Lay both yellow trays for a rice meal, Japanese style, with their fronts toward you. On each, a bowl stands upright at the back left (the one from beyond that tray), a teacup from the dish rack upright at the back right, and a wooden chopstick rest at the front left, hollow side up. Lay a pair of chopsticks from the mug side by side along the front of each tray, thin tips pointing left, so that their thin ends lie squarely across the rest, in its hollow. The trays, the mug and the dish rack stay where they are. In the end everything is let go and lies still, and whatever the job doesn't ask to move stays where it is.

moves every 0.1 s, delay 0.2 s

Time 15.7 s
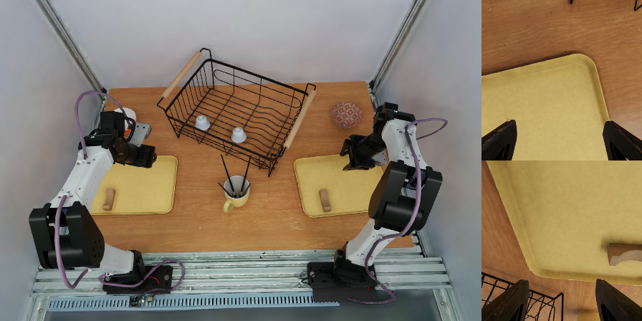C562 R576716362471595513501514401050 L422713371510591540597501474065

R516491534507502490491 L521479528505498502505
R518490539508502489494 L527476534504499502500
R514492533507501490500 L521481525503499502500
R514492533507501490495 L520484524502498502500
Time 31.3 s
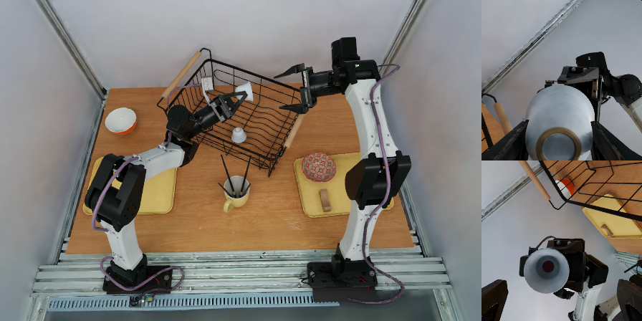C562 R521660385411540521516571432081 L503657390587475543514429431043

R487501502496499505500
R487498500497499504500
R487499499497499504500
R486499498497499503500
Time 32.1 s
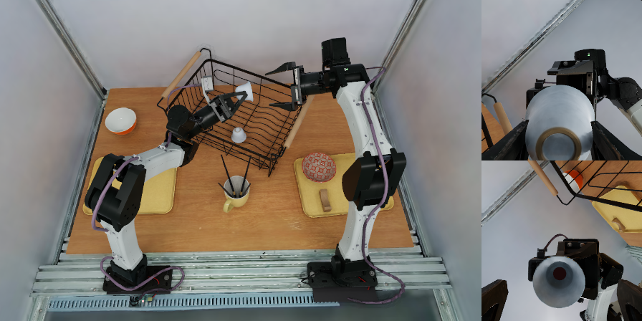C562 R515660388408535520511570429081 L503657390587475543514429431043

R495497496
R495497496
R495498496
R497498497
R499498498
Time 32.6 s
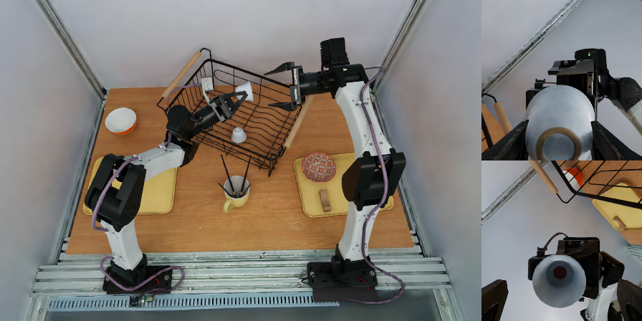C562 R514660387408534519511569429081 L503657390587475543514429431043

hold
hold
hold
hold
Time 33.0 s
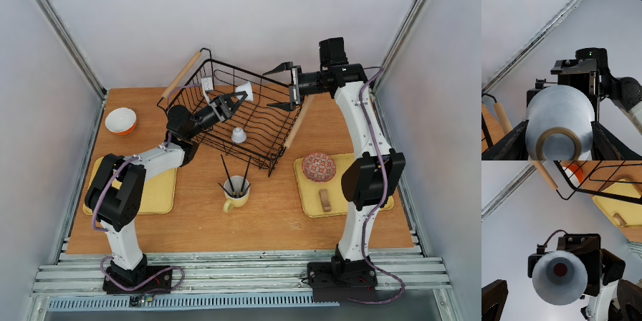C562 R513659387407533518511569428081 L503657390587475543514429431043

hold
hold
hold
R496500500
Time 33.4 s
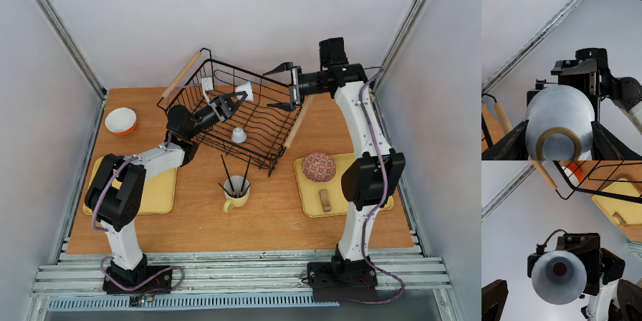C562 R513659387408534518511568428081 L503657390587475543514429431043

R491499500501499499500
R481498499
R472498499502498498500
R469502500501499497500
R471503503502500497500
R480506507502502497500
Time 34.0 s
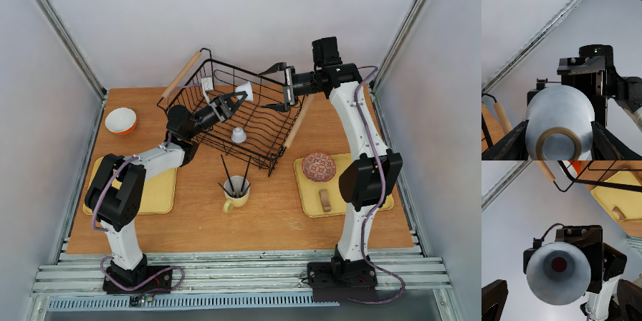C562 R507657384407533514514568428081 L503657390587475543514429431043

R487509511501504497500
R494509513501504498500
R498510513501504498500
R499510511501503498500
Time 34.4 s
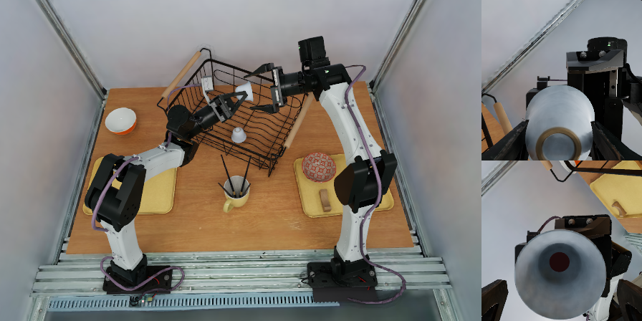C562 R500656382407534512516568429081 L503657390587475543514429431043

R500511511501503497500
R500512510501503497500
R500511510501503497500
R499511509501503498462
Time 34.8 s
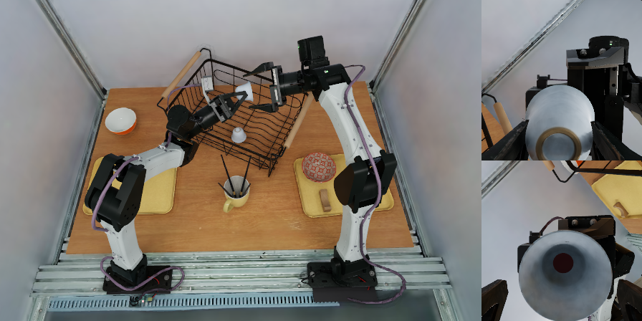C562 R500656382407534513515569429081 L503657390587475543514429431043

R498510507500502498462
R498510505499501499476
R499507504500501499487 L501500498
R499507504500501499488 L501500498
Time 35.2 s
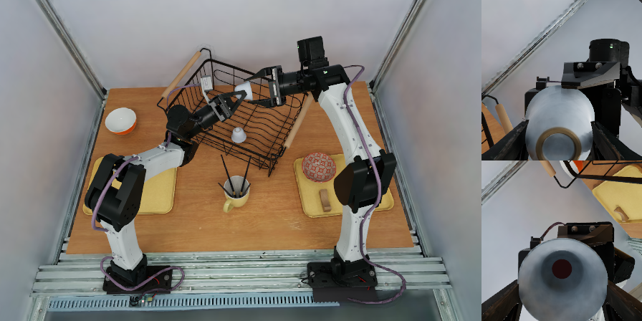C562 R500657384407534515514569429056 L502657391586475544515429431043

R499506504500500499487 L501500498
R499505503 L501499497501501500525
R499505503 L501499497501501499525
R500504502 L501499497501501499520
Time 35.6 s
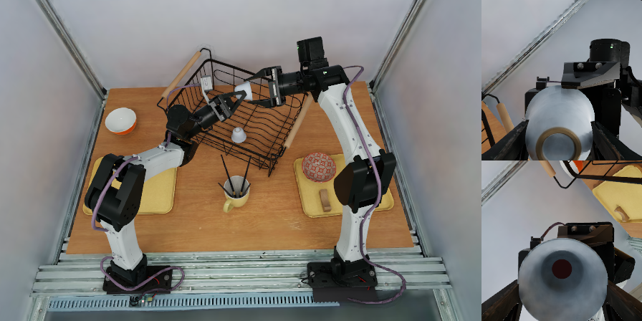C562 R500657384407534515514569429056 L502658391586476545515429432045

R501496498 L499498499
R505495498 L495498498
R509495498 L492498497
R521497497502499498490 L480501496502501503500
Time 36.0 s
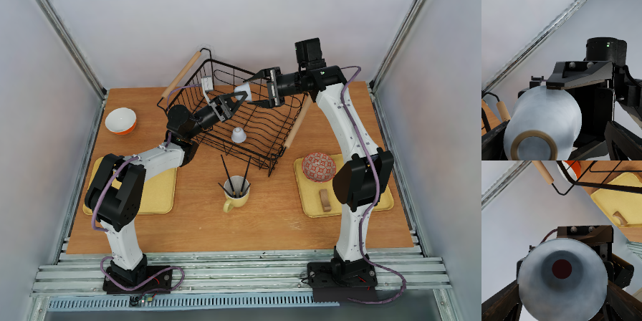C562 R500660385408536516515568428056 L502658391586476544515428432067

R533499496503500495490 L469504496502501506500
R544502492506499491490 L460507496501500511500
R552505488508499488490 L454509500501498515500
R546505484508498489490 L462514502499498516500
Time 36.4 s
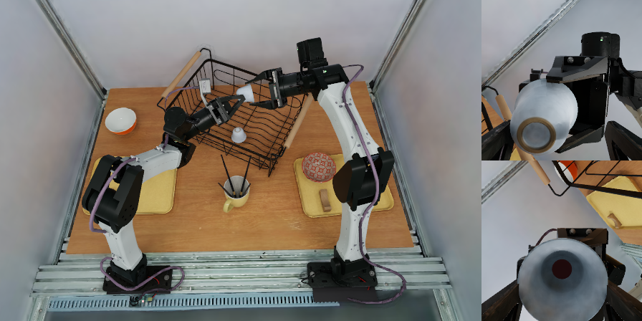C562 R503661385409539515518570431056 L499659388588477541514429431067

R542508478508496488490 L467526505497499519500
R541507474510495487490 L468538508494499521500
R540505473510496487490 L469542509492498521500
R543505471511496487490 L465541509492498521493
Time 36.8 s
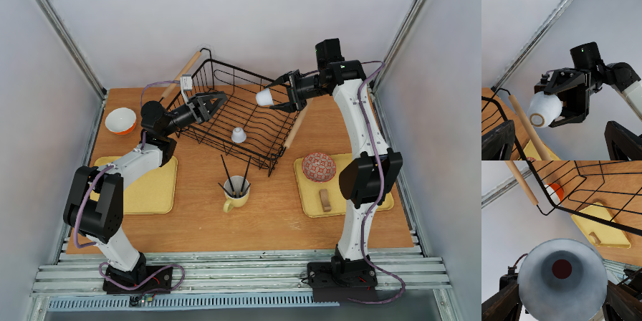C562 R516667385415549518528572437056 L488656386590485540522437426067

R544502470512495487490 L465538506493498521493
R541500472512495488490 L466535506494499520495
R542503474512494487490 L465532506495499521495
R541507474512493486490 L464529506496499521495
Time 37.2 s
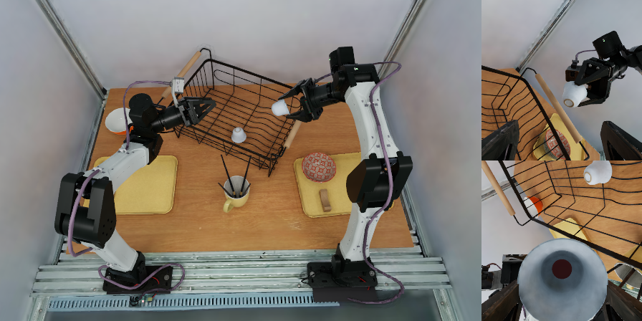C562 R528673380422559520541573445056 L479664388591502541534439428061

R539507475511493487490 L465528504496500520500
R540508476511493487490 L464529502495500520495
R540508476512493487490 L463531501494500521495
R538507477511493488490 L465531500494501520500
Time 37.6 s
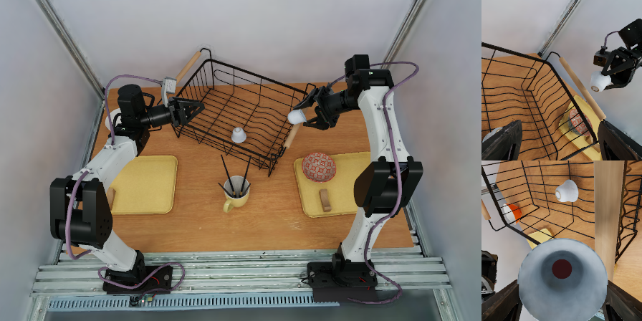C562 R539680377430567522554571455056 L471670390589518543545447429056

R538509479512493487490 L464535500493501520500
R539509482513492486490 L463542501491501520500
R536510483512492487490 L464545501489500519500
R538510486513492486490 L461546501489499520492
